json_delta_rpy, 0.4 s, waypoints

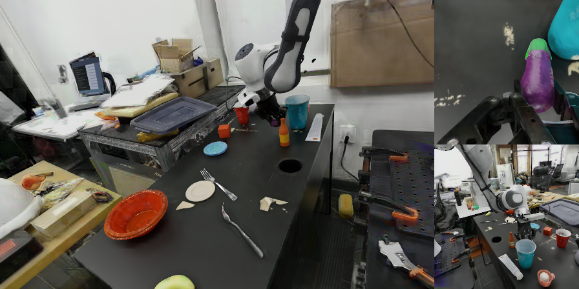R 516 -265 43, -9 -40 -91, -99 16 3, 35. Camera 231 536 452, 53 -70 -47, -84 -49 -22

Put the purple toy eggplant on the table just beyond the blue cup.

{"arm": {"position": {"x": 4.5, "y": -8.7, "z": -20.7}, "rotation": {"roll": -0.8, "pitch": -1.6, "yaw": 0.0}, "grip": 0.00}}
